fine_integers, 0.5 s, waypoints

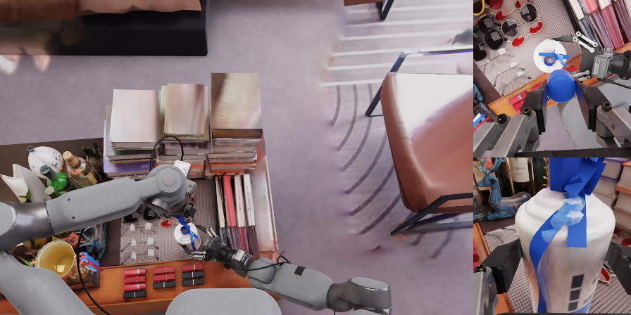R 388 149 110, 49 84 -23, 86 -50 0, 77. L 381 136 323, 0 0 -100, -34 -94 0, 28. Camera 40 -12 1480, 42 -1 -91, 0 -100 1
38783,14892,10997,-17920,-10302,-14225,7699,38124,13635,32292,30915,-5421,77,2792

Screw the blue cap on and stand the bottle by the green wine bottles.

40869,13252,19568,-17708,-10295,-14371,3507,38106,13633,32290,30911,-5438,76,0
